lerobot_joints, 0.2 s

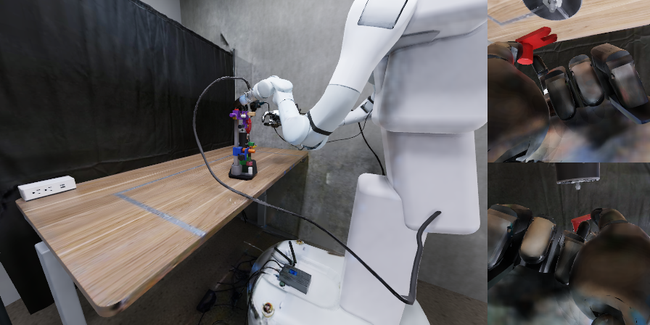R joints -87 -60 -10 -127 -20 -5 -40, 472 -145 256, 63 68 -38, -73 35 -59, 9, tips -18 -152 240, -18 -170 240, -5 -143 145, 21 -137 143, 37 -147 131. L joints 37 8 43 -121 71 42 -46, 561 -116 289, 21 -57 -79, 97 21 11, 12, tips -39 156 227, -40 181 227, -20 155 132, 0 156 130, 15 166 116. Camera 20 779 294, 52 -82 -26, -84 -54 0
{"right_j1.pos": -87.1, "right_j2.pos": -60.4, "right_j3.pos": -9.9, "right_j4.pos": -127.2, "right_j5.pos": -20.3, "right_j6.pos": -5.3, "right_j7.pos": -39.5, "right_grip.pos": 9, "right_thumb_x.pos": -17.9, "right_thumb_y.pos": -151.8, "right_thumb_z.pos": 239.6, "right_index_x.pos": -18.4, "right_index_y.pos": -169.6, "right_index_z.pos": 240.1, "right_middle_x.pos": -5.1, "right_middle_y.pos": -142.6, "right_middle_z.pos": 144.7, "right_ring_x.pos": 20.6, "right_ring_y.pos": -137.5, "right_ring_z.pos": 143.3, "right_little_x.pos": 36.7, "right_little_y.pos": -147.4, "right_little_z.pos": 131.1, "left_j1.pos": 36.8, "left_j2.pos": 7.8, "left_j3.pos": 42.9, "left_j4.pos": -120.8, "left_j5.pos": 70.8, "left_j6.pos": 41.9, "left_j7.pos": -46.3, "left_grip.pos": 13, "left_thumb_x.pos": -39.0, "left_thumb_y.pos": 155.8, "left_thumb_z.pos": 226.7, "left_index_x.pos": -40.4, "left_index_y.pos": 180.7, "left_index_z.pos": 226.6, "left_middle_x.pos": -19.8, "left_middle_y.pos": 154.7, "left_middle_z.pos": 132.4, "left_ring_x.pos": 0.2, "left_ring_y.pos": 155.8, "left_ring_z.pos": 130.3, "left_little_x.pos": 14.7, "left_little_y.pos": 165.9, "left_little_z.pos": 115.8}

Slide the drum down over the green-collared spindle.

{"right_j1.pos": -87.1, "right_j2.pos": -60.4, "right_j3.pos": -9.9, "right_j4.pos": -127.2, "right_j5.pos": -20.3, "right_j6.pos": -5.3, "right_j7.pos": -39.6, "right_grip.pos": 11, "right_thumb_x.pos": -17.7, "right_thumb_y.pos": -152.0, "right_thumb_z.pos": 239.5, "right_index_x.pos": -18.4, "right_index_y.pos": -169.6, "right_index_z.pos": 240.1, "right_middle_x.pos": -5.0, "right_middle_y.pos": -142.4, "right_middle_z.pos": 144.9, "right_ring_x.pos": 20.5, "right_ring_y.pos": -137.6, "right_ring_z.pos": 143.2, "right_little_x.pos": 36.6, "right_little_y.pos": -147.5, "right_little_z.pos": 131.0, "left_j1.pos": 32.1, "left_j2.pos": 4.9, "left_j3.pos": 46.9, "left_j4.pos": -112.8, "left_j5.pos": 71.6, "left_j6.pos": 44.5, "left_j7.pos": -45.9, "left_grip.pos": 0, "left_thumb_x.pos": -39.2, "left_thumb_y.pos": 155.5, "left_thumb_z.pos": 226.8, "left_index_x.pos": -40.3, "left_index_y.pos": 180.5, "left_index_z.pos": 226.5, "left_middle_x.pos": -19.8, "left_middle_y.pos": 154.7, "left_middle_z.pos": 132.4, "left_ring_x.pos": 0.2, "left_ring_y.pos": 155.7, "left_ring_z.pos": 130.3, "left_little_x.pos": 14.7, "left_little_y.pos": 165.9, "left_little_z.pos": 115.8}
